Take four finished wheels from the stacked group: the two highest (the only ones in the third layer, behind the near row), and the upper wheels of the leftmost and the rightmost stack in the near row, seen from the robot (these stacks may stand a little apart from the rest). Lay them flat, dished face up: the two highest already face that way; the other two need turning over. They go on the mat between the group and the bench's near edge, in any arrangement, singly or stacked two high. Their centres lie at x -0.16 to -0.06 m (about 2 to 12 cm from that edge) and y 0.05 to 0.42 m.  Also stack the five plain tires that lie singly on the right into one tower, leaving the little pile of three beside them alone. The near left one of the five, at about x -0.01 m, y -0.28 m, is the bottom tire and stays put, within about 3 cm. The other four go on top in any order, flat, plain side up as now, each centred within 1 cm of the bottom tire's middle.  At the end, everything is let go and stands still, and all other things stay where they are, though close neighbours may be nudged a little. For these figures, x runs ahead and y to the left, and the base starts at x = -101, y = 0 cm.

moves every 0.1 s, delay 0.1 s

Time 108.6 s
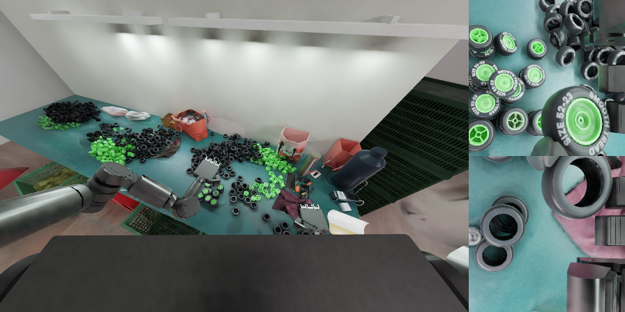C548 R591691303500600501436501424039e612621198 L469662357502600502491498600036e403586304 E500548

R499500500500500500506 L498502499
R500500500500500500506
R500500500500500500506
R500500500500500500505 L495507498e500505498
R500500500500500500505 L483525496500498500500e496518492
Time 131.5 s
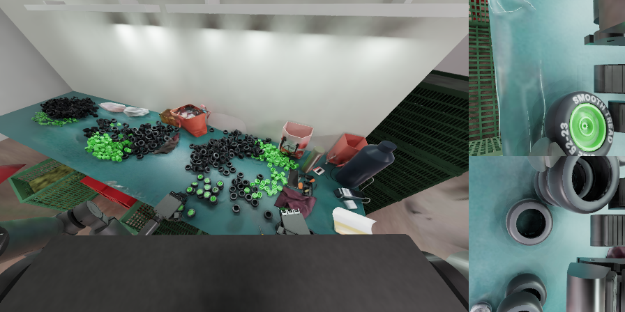C549 R569693298500600501451501413037e598619192 L420705326500600500499500600037e379612283 E500548

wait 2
R500501500
R500502501 L500501500
R500503501
R500503501 L500501500
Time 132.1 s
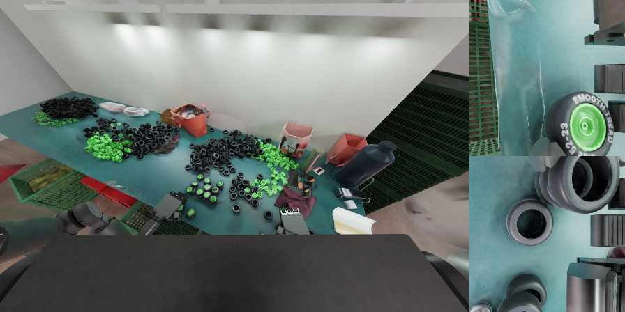C549 R569694298500600501451501413037e598619192 L419705326500600501499499600037e379612283 E500548

R500502500
hold
R500502500 L499502500
R500503500 L500503499
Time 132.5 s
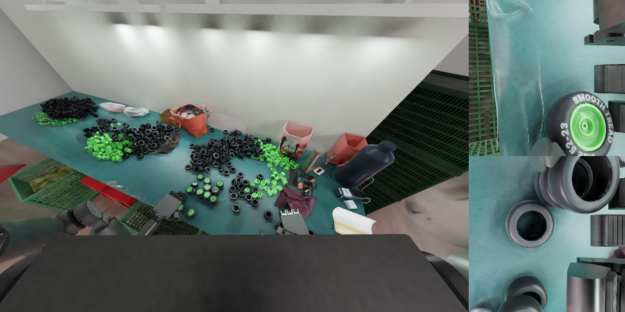C549 R569694298500600500450500413037e598619193 L419705326500600501499499600037e379612283 E500548

R500502501 L500503499
R500502501 L500502500
hold
R500502500 L500502500
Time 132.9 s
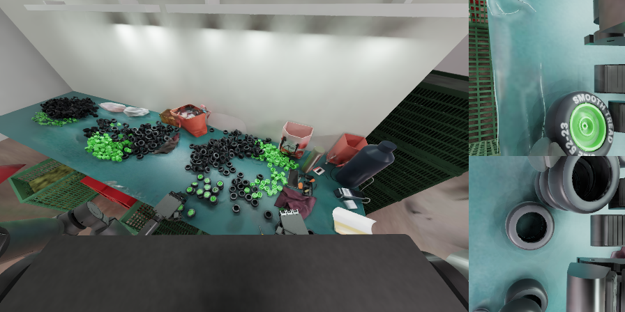C549 R569695298500600500450500413037e598620193 L419706326500600501499499600037e380612283 E500548

R500502500 L500503500
R500502500 L500503500
hold
hold
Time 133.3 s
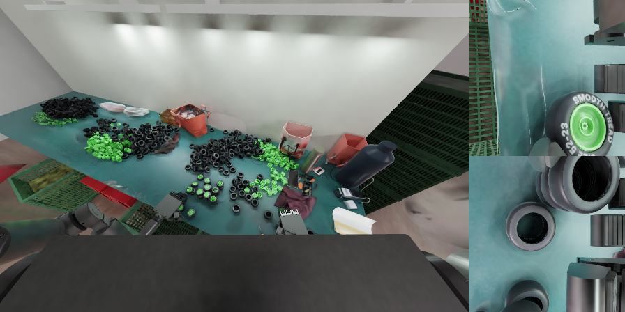C549 R569696298500600500450500413037e598620194 L419707326500600501499499600037e380613282 E500548

hold
hold
R500501500500500500530 L500500500500500500530
R500500500500500500530 L500500500500500500530
R500500500500500500512 L500500500500500500511
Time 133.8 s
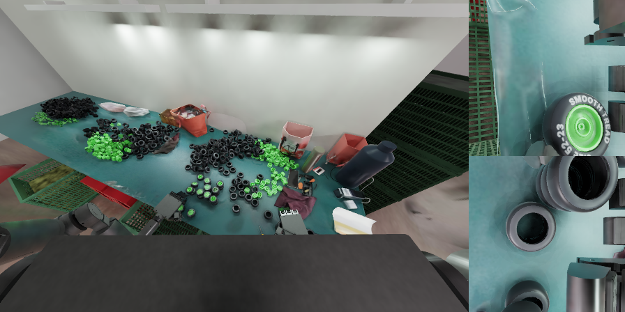C549 R569696298500600500450500413059e598620194 L419707326500600501499499600058e380613282 E500548

hold
R500495500 L501495500
R500490500 L500490500
R500482500 L500476501
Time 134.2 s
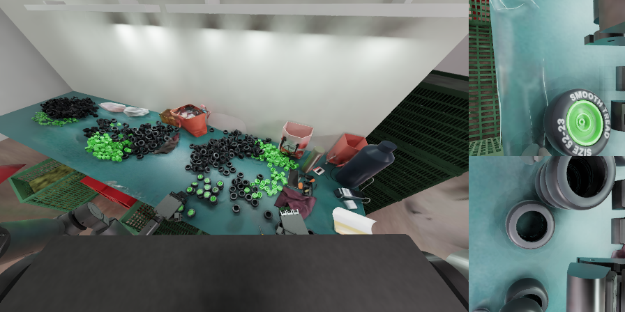C549 R569694298500600501450501413060e597619192 L420705326501600501499499600058e378611284 E500548

R500475499 L499463501
R500484499 L499476502
R499497499 L499493502
hold
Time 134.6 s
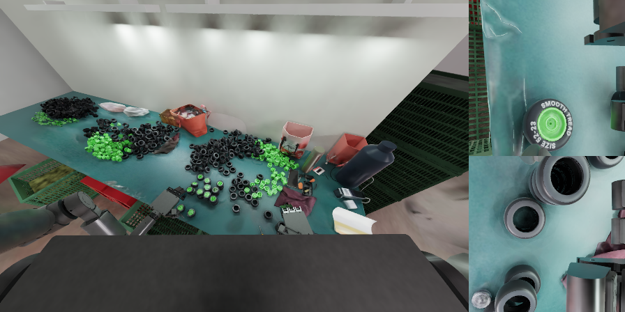C549 R569687298501600501451501413060e595616189 L419695327501600501498499600059e375605288 E500548

hold
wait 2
L504499502501502499500e501500501
L516496508502506496500e504500502
L533490515505512493500e509500505
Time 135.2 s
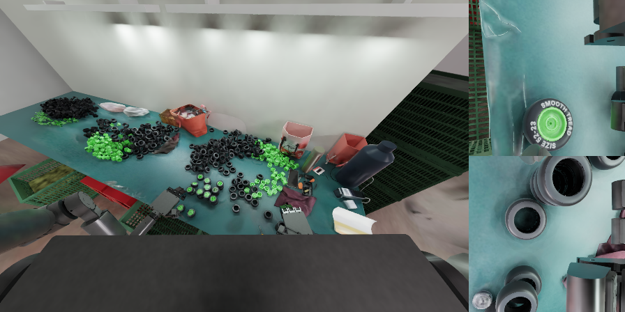C549 R569688298501600501451501413060e595616189 L422695327503600502502498600059e376605289 E500548

L547485519507518491500e513500506
L557481519507523490500e517499508
L562480515506527491500e520498509
L562481510506530494500e522497510
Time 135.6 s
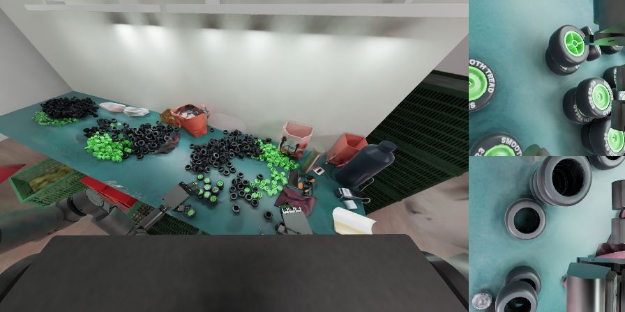C549 R569688298501600501451501413060e595616189 L445688335519598507533487593059e383604291 E500548

L557485504505532498500e524496510
L549489500504532502500e524495510
L539495499503529507500e524494509
L529500500502526511500e523493509
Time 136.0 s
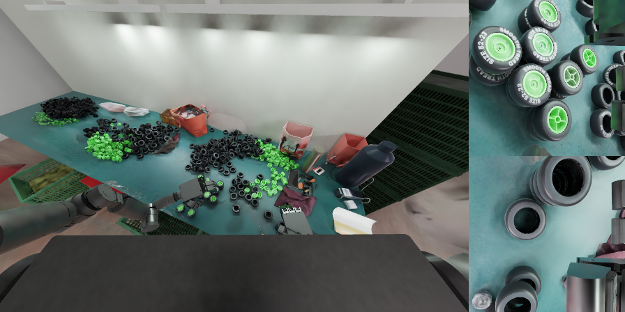C549 R569688298501600501451501413060e595616189 L466683336520598502571484569059e392603295 E500548

L518503503502522513500e521493507
L509504506502517513500e519494506
L504504508502512512500e516494505
L501503508502508510500e512495504
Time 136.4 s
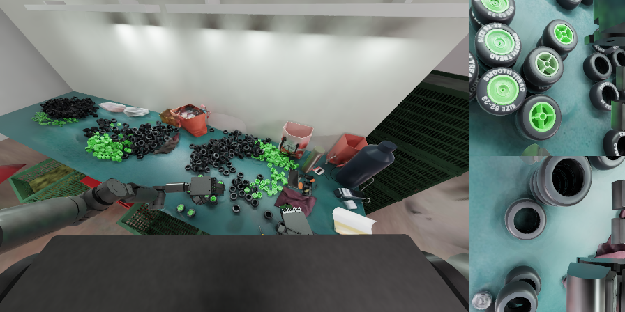C549 R569688298501600501451501413060e595616189 L471685338502600501588498547059e400600298 E500548

L499502505501505506500e507497502
L500501502500502503500e503499501
hold
hold
